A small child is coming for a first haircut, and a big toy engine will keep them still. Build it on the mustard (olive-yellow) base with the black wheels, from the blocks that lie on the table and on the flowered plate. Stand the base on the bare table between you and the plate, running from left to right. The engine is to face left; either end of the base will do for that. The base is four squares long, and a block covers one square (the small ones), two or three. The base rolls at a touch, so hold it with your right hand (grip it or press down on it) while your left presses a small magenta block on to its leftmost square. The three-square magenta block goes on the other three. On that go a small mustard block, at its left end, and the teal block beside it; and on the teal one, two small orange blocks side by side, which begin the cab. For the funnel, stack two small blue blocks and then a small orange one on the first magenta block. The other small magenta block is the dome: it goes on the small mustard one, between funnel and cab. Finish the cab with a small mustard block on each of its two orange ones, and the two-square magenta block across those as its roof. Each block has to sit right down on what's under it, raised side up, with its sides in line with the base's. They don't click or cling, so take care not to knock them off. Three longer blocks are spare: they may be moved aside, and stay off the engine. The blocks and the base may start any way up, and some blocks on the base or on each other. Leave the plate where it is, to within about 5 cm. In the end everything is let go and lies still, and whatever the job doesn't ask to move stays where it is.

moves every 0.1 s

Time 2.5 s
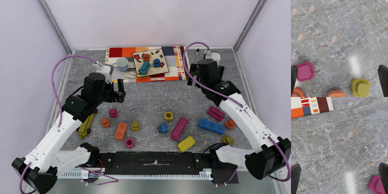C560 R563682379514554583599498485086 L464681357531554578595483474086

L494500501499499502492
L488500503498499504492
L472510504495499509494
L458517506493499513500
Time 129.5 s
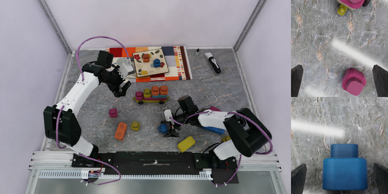C560 R515735331414547482480500598074 L464703372552581528548499412075

R501507505
R501506505
R501506505
R501506504
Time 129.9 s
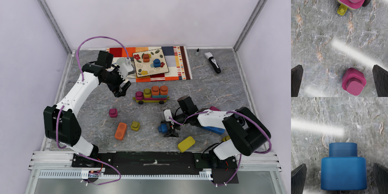C560 R515736332414548483481500598074 L464703372552581528548499412075

R500503503
R500501503
hold
hold
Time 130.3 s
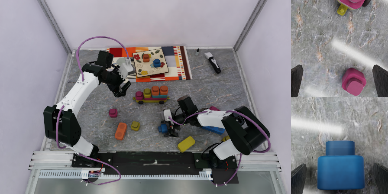C560 R515737332414549484482500598074 L464703372552581528548499412075

hold
R501497501500500500460 L503494500500500499509
R502495502500501500460 L505489499500500499509
R502495502500501500461 L518479498497499491506
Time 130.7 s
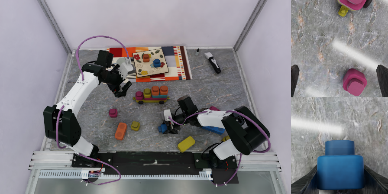C560 R515737332414549484482500598041 L464701373553580529548500412084

R502495502500501500483 L529471496494497484500
R501495501500501500483 L551469490486495473500
R501495501500500501483 L567469484479495464500
R500490500502500501490 L579468476470498457500
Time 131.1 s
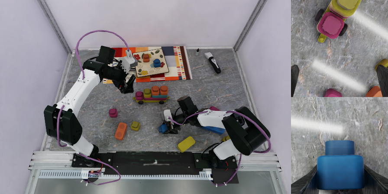C560 R515737332415549484482500598041 L478693372570568524549480415084

R499486500503499502490 L583464473465500453500
R498476500506500504490 L574464469463504457500
R499471502508501505490 L564467466464507462500
R500457518517510506490 L548476466468509471500
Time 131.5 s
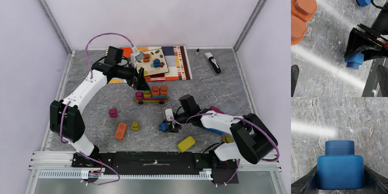C560 R515729333412547488483492598041 L499684365592540506531440426084

R503448531523519505490 L537484470473510478500
R507435547528532509490 L526490477480508485500
R510428556529541514490 L520495482486507490500
R512428555525542519490 L514499487491505495500
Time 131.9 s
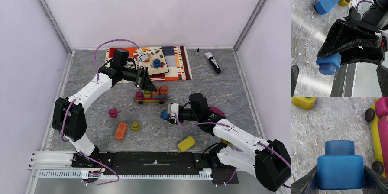C560 R517709345410536524510464593041 L507680359597525493515424437084

R512428552521541523490 L510502490494503497500
R510438542516533523490 L506504492495502499500
R508445532513526522490 L503504494496501500500
R504458524510518518490 L502505494496501500500
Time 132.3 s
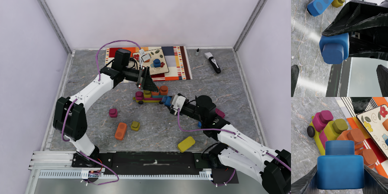C560 R519692356417515553543456579041 L508679358597523491513422438084

R501466518508513515490 L502506494497501500500
R498476513506508511490 L502506494497501500500
R496484510505505508490 L501505495497501501500
R497490508504503505490 L500502497
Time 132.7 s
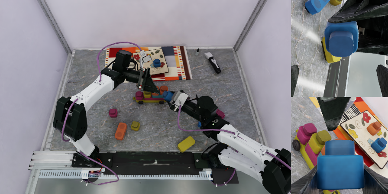C560 R519687359420507560551456574041 L509680357597523490512421440084

R497491506503502504490
R497491504503502504490
R498491504503502504490
R498491504504502504490
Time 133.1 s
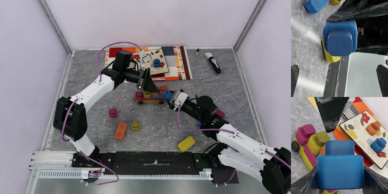C560 R519687360420506560552457573041 L509680357597523490512421440084

R498492504503501503490
R498494502503501503490
R499497501
hold
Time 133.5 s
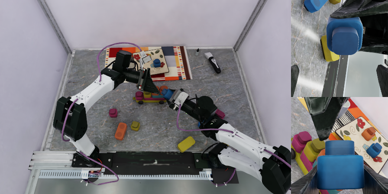C560 R518684361421501561555456571041 L509680357597523490513420441084

hold
R501503500
R501504500
R500503500
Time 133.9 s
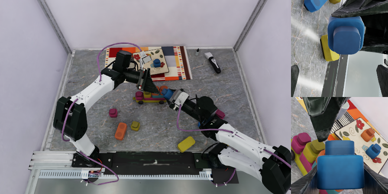C560 R518684361421501562555456571041 L509680357597523490513420441084

R500503500
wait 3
L504498498
L508497496
L517498494
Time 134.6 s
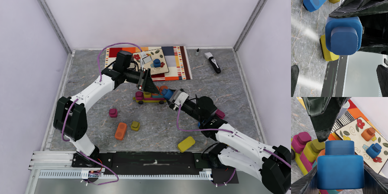C560 R518685361421501561555456571041 L510680356597523488512420441084

L523500494502499499500
L523501498502498499500
L520505503502496499500
L516508506500495500500
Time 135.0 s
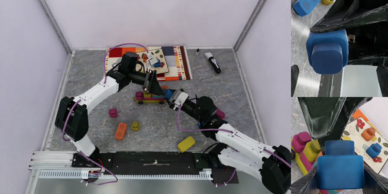C560 R518685361421501561555456571041 L516679353597521486509421440084

L514509506500495501500
L512510504500495502500
L509509504500496502500
L508508504500496501500
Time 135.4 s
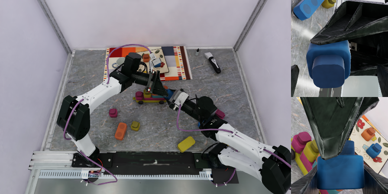C560 R518685361421501562555456571041 L519680353597522487509420440084

L509508505500496501500
L508507505501496501500
L508507504501496501500
L507506504501496501500
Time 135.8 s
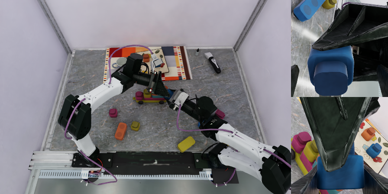C560 R518685361421501562555456571041 L521681353597522487510420440084

L506505505501496501500
L504505505501496501500
L503505505501496501500
L503504505501496500500
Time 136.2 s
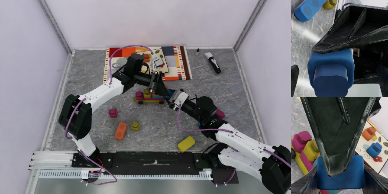C560 R518685361421501561555456571041 L521681353597522487510420440084

L502503505501496500500
L502504503500497500500
L500505501
L500504500
